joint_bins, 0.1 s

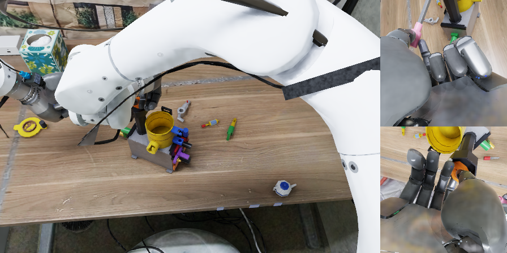R joints 69 14 -125 -91 131 -55 -50, 520 92 251, 31 39 -87, 85 -52 7, 3, tips -77 157 227, -76 170 225, -92 134 186, -105 129 163, -107 127 139. L joints 3 64 49 -85 -147 59 57, 575 212 237, 20 -96 -18, -19 14 -97, 8, tips -66 152 215, -67 174 217, -36 153 135, -15 153 131, 1 157 123. Camera 23 -17 876, 55 -3 -84, -5 -100 0

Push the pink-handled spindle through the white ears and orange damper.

128 128 128 128 128 128 128 0 128 128 128 128 128 128 128 128 128 128 128 128 128 128 128 128 129 128 125 127 126 130 0 128 128 128 128 128 128 128 128 128 128 128 128 128 128 128
